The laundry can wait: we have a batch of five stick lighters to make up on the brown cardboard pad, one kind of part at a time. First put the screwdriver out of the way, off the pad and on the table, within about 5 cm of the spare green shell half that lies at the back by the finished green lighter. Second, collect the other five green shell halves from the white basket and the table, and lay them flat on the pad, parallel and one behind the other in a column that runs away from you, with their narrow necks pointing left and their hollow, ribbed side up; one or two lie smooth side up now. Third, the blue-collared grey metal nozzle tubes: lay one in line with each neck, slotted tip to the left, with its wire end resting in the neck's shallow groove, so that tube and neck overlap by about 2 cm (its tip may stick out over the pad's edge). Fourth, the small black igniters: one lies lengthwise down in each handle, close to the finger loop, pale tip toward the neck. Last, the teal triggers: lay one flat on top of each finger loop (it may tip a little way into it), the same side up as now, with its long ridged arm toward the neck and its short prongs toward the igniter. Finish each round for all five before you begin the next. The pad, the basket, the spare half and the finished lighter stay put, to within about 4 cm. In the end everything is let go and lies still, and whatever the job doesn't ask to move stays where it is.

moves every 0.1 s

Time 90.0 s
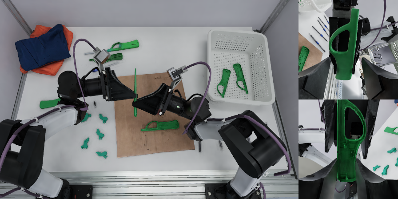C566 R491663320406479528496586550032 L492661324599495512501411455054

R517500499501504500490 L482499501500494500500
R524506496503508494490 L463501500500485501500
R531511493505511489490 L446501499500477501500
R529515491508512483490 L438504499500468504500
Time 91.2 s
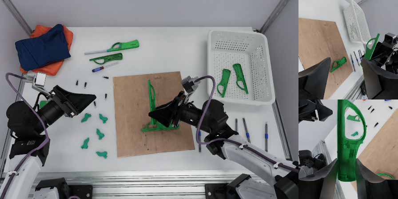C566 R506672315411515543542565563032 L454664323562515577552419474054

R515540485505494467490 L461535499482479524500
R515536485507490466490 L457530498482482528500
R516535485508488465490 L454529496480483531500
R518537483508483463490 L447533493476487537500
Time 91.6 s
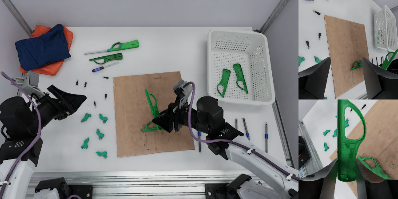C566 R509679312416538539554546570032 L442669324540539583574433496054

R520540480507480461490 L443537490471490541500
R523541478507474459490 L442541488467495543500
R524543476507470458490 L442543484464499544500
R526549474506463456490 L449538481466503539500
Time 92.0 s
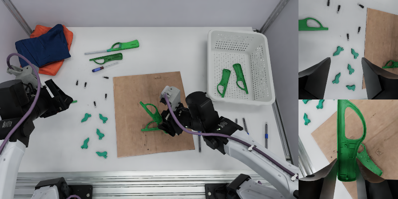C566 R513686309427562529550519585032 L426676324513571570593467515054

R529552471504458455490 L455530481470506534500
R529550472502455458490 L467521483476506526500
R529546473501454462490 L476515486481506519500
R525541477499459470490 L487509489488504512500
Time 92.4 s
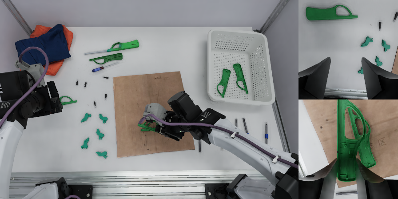C566 R518699304449586508517501598032 L416682320497585552599494515054

R521538481498464476490 L494506492492503506500
R514532487497474484490 L499503494495502503500
R507526492497483490490 L501502496496502501500
R504516494497490495490 L502502498497501500500
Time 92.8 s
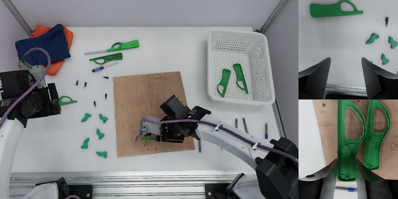C566 R522707302463593498495500600032 L415682319494587549599498514054

R502509494498494498490 L503501498497501500500
R500505495498495499490 L503501499
R500504494498496499490 L502502499
R500504494497497499490 L501502499
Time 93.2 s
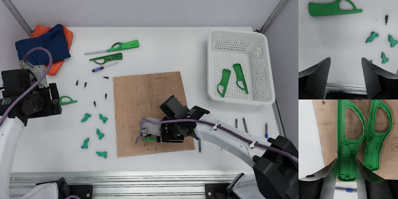C566 R522708302464593498492500600032 L415682319495588548599499513054

R500504494497497500490
R500504494497498500490
R500503494497498500490
R500503494497499500490
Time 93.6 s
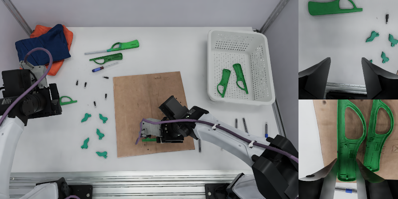C566 R522709302465593497490500600032 L415683318495588547599499513054

R500502494
R500501495
R501500497
R501500498
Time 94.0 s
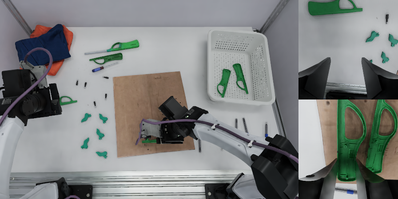C566 R522709300465593495490502599032 L415683318495588547599499513054

hold
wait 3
R498507500500500498490
R494514499500501497490
R495516499500501497490
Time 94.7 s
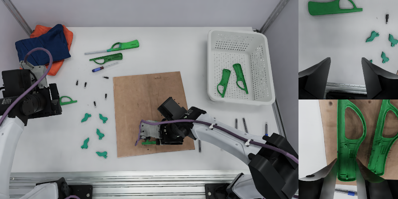C566 R521711299466594492488504599032 L415683318495588547599499513054

R495515501
R498510505502502499490
R500509505502503499490
R502509503502502499490
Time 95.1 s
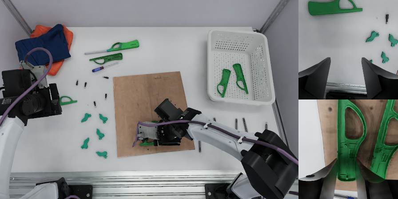C566 R520713299466594492488504599032 L415683318495588547599499513054

R503508502502502499490
R503506502502502498490
R504506501501502498490
R504505502501502498490
R504505502501502498490
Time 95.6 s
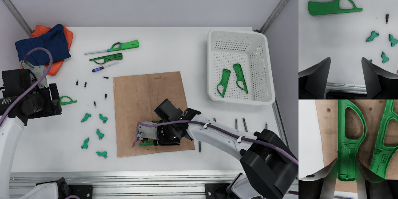C566 R520714300466594493488503599032 L415683318495588547599499513054

R504505501501502498514
R504504501501502498512
R502502500501502499510
hold
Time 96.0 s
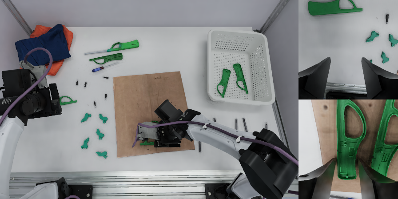C566 R521715300467594494490503599043 L415683318495588547599499513054

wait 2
R500498500
R500495500
R500490500
R500485500
R500479500
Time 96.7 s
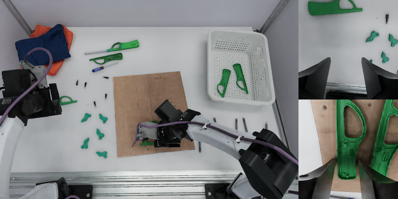C566 R521715299468595494491503600043 L415683318495588547599499513054

R500473500
R498466502
R495462504
R500464507501503502500
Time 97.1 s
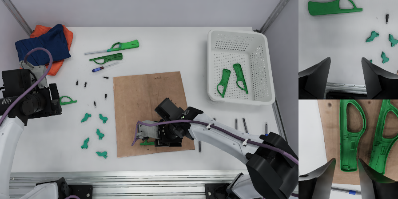C566 R521709299468595494491503600043 L415683318495588547599499513054

R505468509500506501500
R518467519499516499500
R528463528499525498500
R539456540500536497500
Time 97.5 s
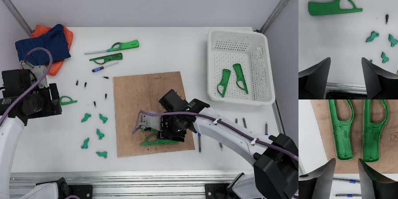C566 R524704303469595496501505600043 L415683318495588547599499513054

R545452545500541497500
R548451545499544497500
R551452544498546497500
R552454542497546497500
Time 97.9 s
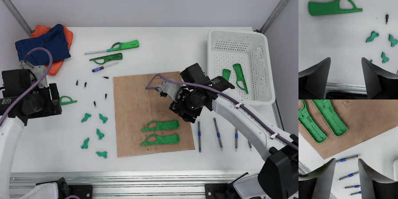C566 R537692319472595510543503590043 L415683318495588547599499513054

R552458540495546496500
R554467540494546496500
R555472540493546497500
R558482540494546497500
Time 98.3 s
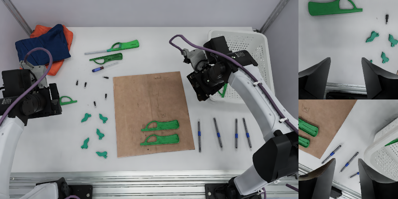C566 R554681337482596520582503557043 L415683318495588547599499513054

R558489542495547497500
R559496543496546497500
R558499544497545498500
R555499542498542498500
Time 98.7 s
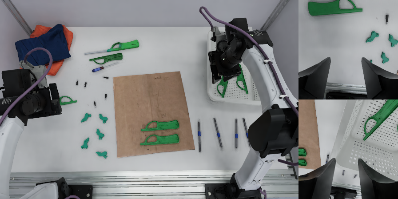C566 R569681351493597522598503521043 L415683318495588547599499513054

R551497539499539498500
R545499534500534498500
R542503530500531498500
R536520524499525498500
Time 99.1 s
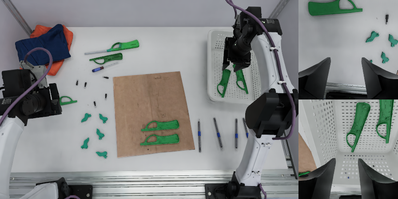C566 R583684367503597523599501483043 L415683318495588547599499513054

R532534521499521498500
R522538513499514498500
R515535512501509498500
R510526509502505498500
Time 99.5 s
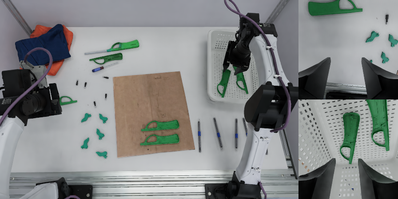C566 R588696370506598519596500471043 L415683318495588547599499513054

R510519510503503498500
R509510509504503498500
R509505507503502499500
R509501504502502499500
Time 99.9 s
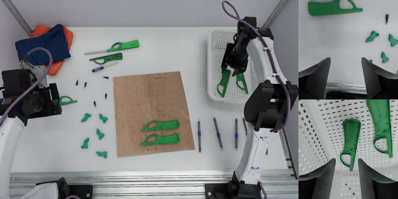C566 R588701372506598520595500470043 L415683318495588547599499513054

R509498504
R509498502
R509498502
R508498501
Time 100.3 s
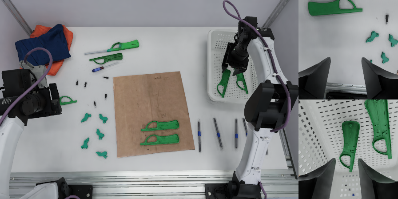C566 R589701372506598521595500469043 L415683318495588547599499513054

R506498501
R503498501
R500498502
R499498502
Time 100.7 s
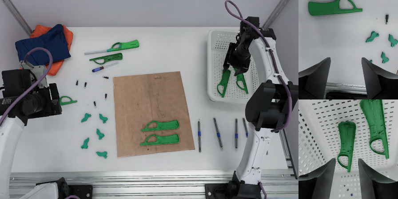C566 R590701372507598521595500468043 L415683318495588547599499513054

R499498502
R499498502
R499498501
R499498500
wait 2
R500508502
R502516504500501500500
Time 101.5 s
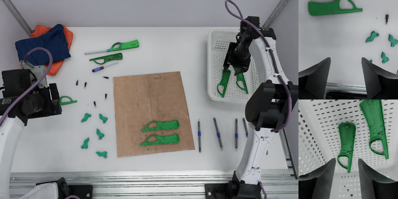C566 R590700373507597522595500468043 L415683318495588547599499513054

R503531505
R503545504
R502546500
R502540499
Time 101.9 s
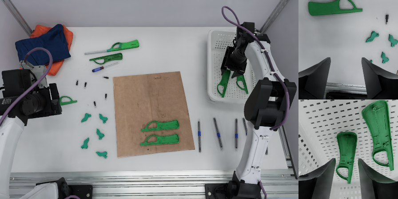C566 R591710374507598521595500468043 L415683318495588547599499513054

R502526500
R502516501
R502512500
R501512498
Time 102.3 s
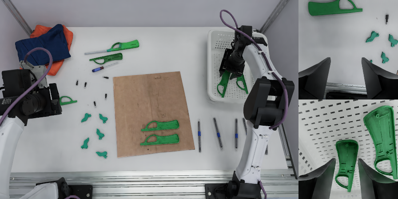C566 R591714375508597522595500468043 L415683318495588547599499513054

R501511496
R501511495
R501510493
R501510493
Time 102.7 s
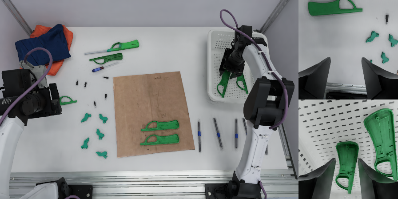C566 R591714376508597524595500468043 L415683318495588547599499513054

R501510493497501500500
R501510493497501500500
R501509494
R501506495
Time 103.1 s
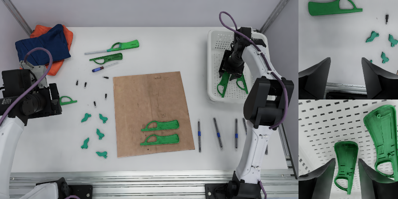C566 R591716374508597522595500468043 L415683318495588547599499513054

R501503498
R501503498
R501503498
R501500498499501500495
R501498498499501500495
R501498498500501500481
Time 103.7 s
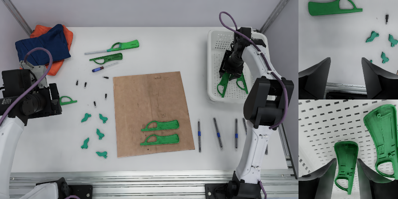C566 R591716374508597522594500467037 L415683318495588547599499513054

R501498498499500500484
R501498498499500500489
R501498498499500500492
R501498498499500500492
R501498498499500500492
R501489498501500500490
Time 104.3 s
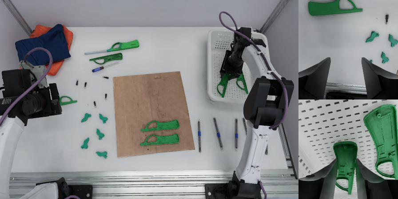C566 R591716374508597522594500467032 L415683318495588547599499513054

R501480498502500499490
R501458498505500499490
R501436499508500499490
R500409500512500498490
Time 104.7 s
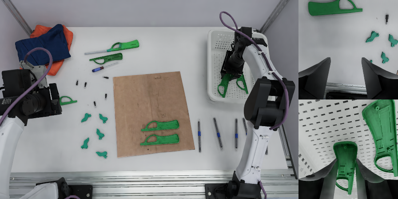C566 R591712372508598520594499467032 L415683318495588547599499513054

R500386506518500498490
R492378505520504499490
R483382498519508501490
R462415483511518506490
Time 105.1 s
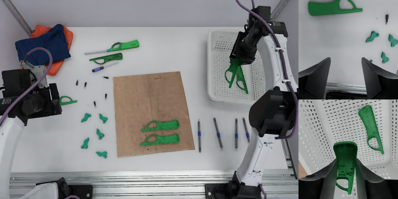C566 R590682375510593536592505462032 L415683318495588547599499513054

R445447472504526511490
R429473466500531515490
R424484465498534516490
R427490465498536515490
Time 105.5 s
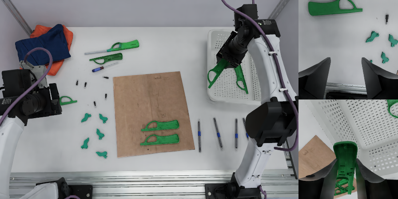C566 R571676365508595531579513440032 L415683318495588547599499513054

R432488469500538513490
R435499470499537510490
R437509471497536508490
R440521472495535505490
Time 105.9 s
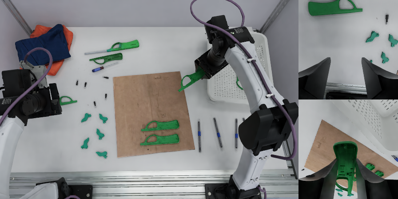C566 R550680355509597523555514418032 L415683318495588547599499513054

R443530473494534503490
R444534474495533500490
R445540474494532497490
R450547477494529495490
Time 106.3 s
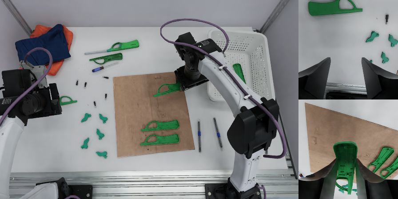C566 R532690347513598513531509405032 L415683318495588547599499513054

R456551479494526493490
R472550484495521492490
R484546490496515492490
R495535495497510494490
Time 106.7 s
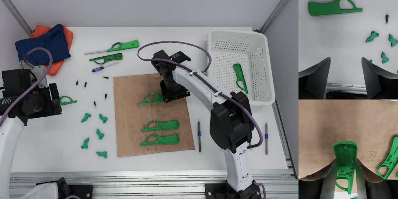C566 R522707342521598503514501401032 L415683318495588547599499513054

R499526497498506495490
R500513498499503497490
R500505497
R500501496
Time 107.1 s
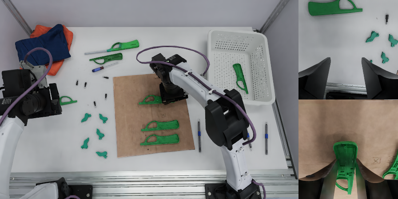C566 R522711343523597502510499400032 L415683318495588547599499513054

R501501496
R501501495
R501501495
R501500495
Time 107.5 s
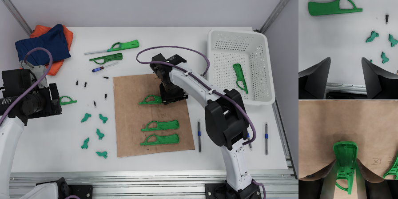C566 R522712343523597502509500400032 L415683318495588547599499513054

R500500495
R500499496
R500499496
R500498498
